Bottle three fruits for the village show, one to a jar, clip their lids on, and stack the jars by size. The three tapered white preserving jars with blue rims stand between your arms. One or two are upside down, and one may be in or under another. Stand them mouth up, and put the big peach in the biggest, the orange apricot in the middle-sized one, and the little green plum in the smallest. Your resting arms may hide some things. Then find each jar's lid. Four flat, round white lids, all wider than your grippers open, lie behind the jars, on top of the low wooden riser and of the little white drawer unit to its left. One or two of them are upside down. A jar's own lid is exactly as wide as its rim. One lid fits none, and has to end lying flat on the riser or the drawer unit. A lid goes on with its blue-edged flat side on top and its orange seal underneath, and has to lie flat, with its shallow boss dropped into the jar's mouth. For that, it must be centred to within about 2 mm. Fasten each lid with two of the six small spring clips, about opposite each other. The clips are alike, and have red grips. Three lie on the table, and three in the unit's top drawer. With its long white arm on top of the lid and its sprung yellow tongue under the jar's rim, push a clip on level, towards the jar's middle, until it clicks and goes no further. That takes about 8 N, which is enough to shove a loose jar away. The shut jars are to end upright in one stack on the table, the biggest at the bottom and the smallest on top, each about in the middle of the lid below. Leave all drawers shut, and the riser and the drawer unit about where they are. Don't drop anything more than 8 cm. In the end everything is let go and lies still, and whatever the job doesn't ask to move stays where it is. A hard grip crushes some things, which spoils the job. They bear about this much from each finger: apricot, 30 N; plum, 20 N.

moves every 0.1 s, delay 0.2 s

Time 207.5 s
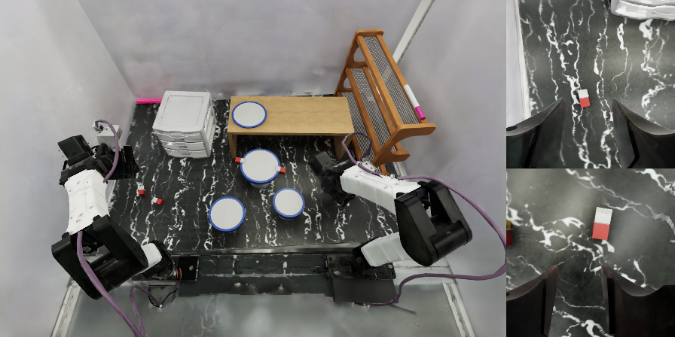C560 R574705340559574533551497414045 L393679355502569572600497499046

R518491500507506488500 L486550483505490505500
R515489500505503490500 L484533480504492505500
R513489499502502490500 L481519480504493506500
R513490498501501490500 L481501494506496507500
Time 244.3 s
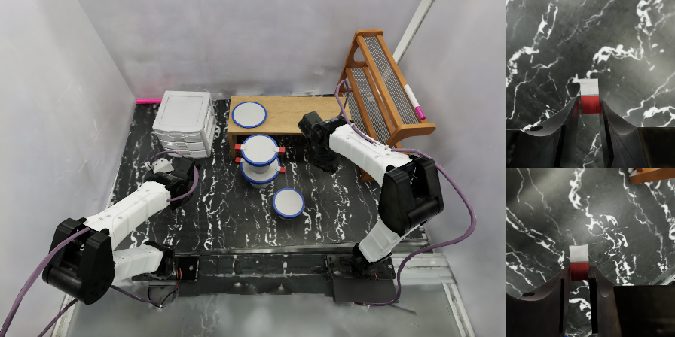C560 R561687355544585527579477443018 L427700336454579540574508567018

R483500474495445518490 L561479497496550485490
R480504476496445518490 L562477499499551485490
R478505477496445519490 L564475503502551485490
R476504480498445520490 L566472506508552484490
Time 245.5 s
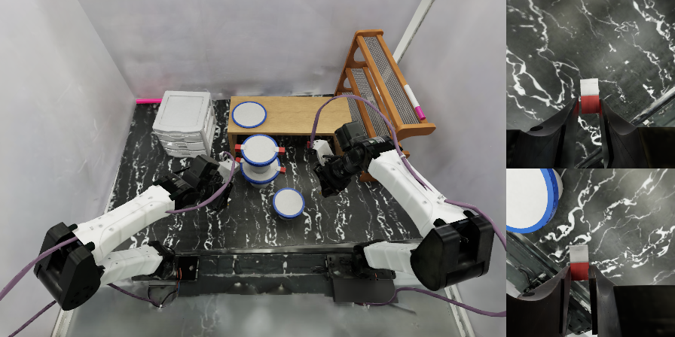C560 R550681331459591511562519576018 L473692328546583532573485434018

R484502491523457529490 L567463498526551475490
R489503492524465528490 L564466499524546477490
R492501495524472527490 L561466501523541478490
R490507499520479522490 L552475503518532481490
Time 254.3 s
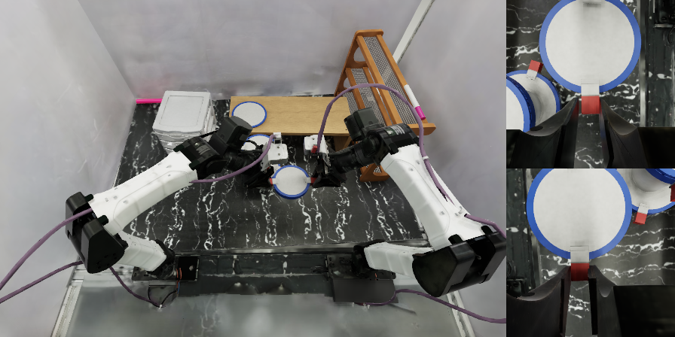C560 R535657330427568501503502600018 L508656329579561502504498400018

R487442501501498506490 L497445496499506496490
R484448507501498507490 L495451500500508495490
R481455512501499506490 L493457504500509494490
R474468521500498507490 L488469510500511494490
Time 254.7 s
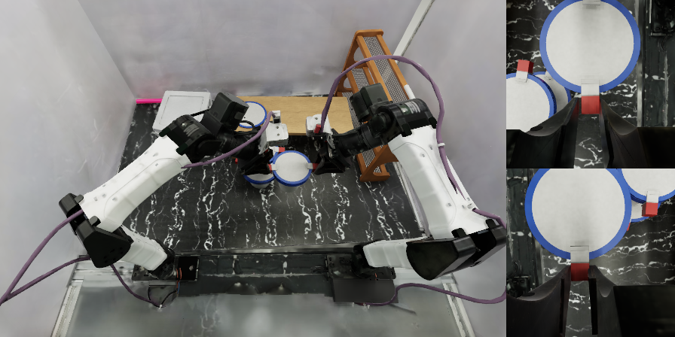C560 R534642332427568502504501600018 L506641332579561503505499400018

R470477528501498507490 L485478515500511494490
R467484531501498506490 L482485520501511494490
R465486534502498506490 L480487522501511494490
R465485536503498506490 L479487523501510494490
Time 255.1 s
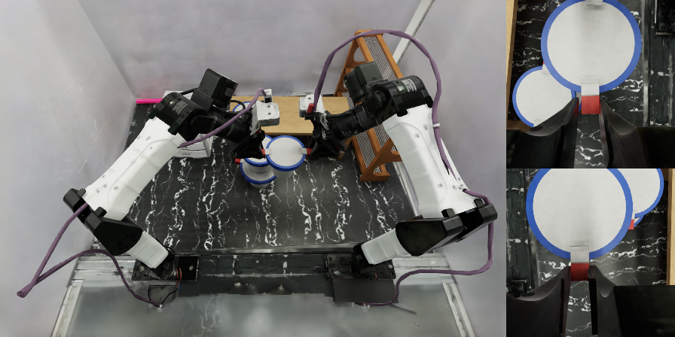C560 R529636340426568501504502600018 L501635339579561503505499400018

R464484538504498507490 L479486524501509494490
R467484535504498507490 L482486522501508493490
R468485532504498506490 L484486521502507493490
R474484523504498506490 L491485513502507493490
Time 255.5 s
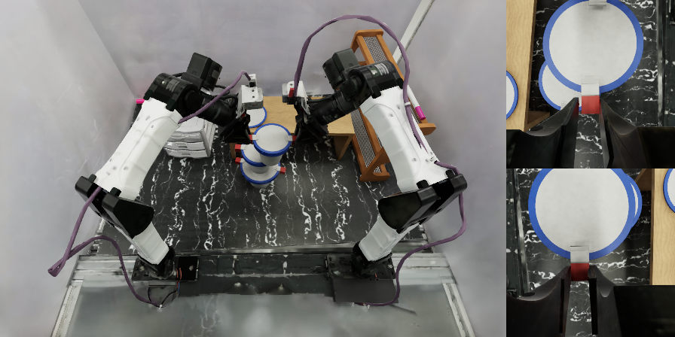C560 R521637351426568500503503600018 L493635352579562503505499400018

R478484516504498506490 L495484507502507493490
R485484505503498506490 L501484497501507493490
R489483499503497506490 L505484490500508492490
R490483496503497506490 L506484487500507492490
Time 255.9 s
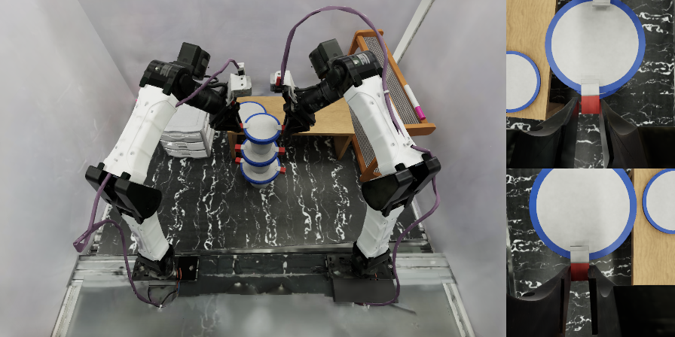C560 R515638360426567501504503600018 L487635361578562505506501400018

R491483497504497506490 L506484487500507492490
R490483497504497506490 L506485487500507492490
R490483497504497506490 L506485487500507492490
R491484497504497506490 L506485488499506493490
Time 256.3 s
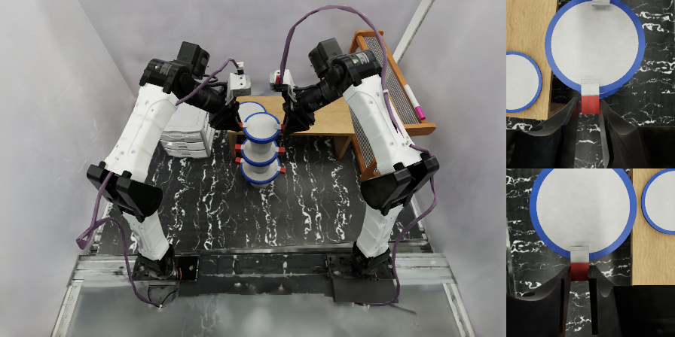C560 R515638360426567501504503600018 L487635362579562505505501400018

R492487497503497505490 L507486488499505494490
R492491497502497504490 L507488490499504494490
R493492497501498504490 L507494492499504495490
R493494498501498504490 L507496494499503496490
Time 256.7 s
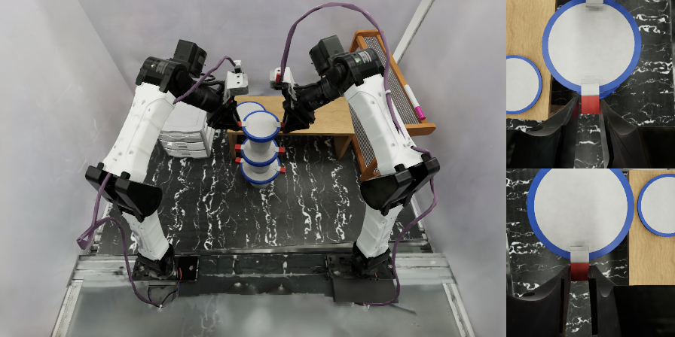C560 R515635360425566503504500600018 L487633360580560503503502400018

R493495498500498504490 L507496495499503496490
R493495498501497504490 L507496495499503496490
R493496498501497504490 L507497495499503496490
R492497499501497504490 L507497495499503496490
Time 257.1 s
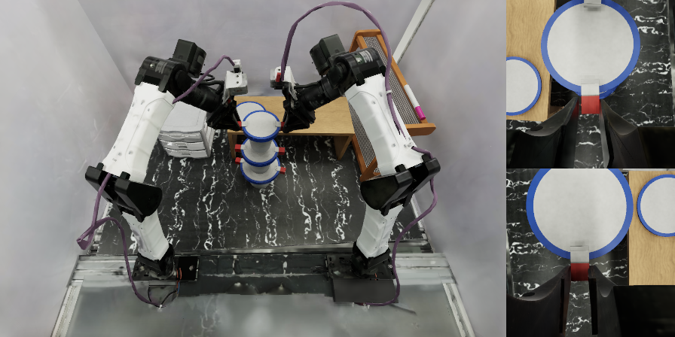C560 R515635360425566503504500600018 L487633360580559503502502400018

R492499499501497504490 L506500496499503496490
R491501499501497504490 L505502496499502496490
R491504499501497504490 L505505496499502496490
R490506500501497504490 L505506497500502496490
R491501501502498505490 L505500499501502496490
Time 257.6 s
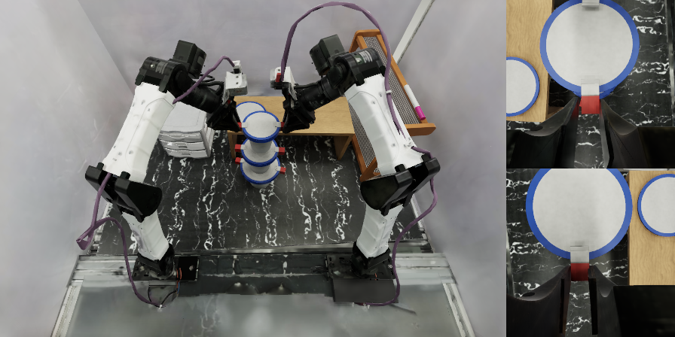C560 R515636360425567502504501600018 L487634360581559501502500400018

R492497501504498505490 L506498499503502496490
R492497500505498505490 L507499500503502495490
R493497498504498505490 L507499499503502495490
R493499498504498505490 L507501499503502495490
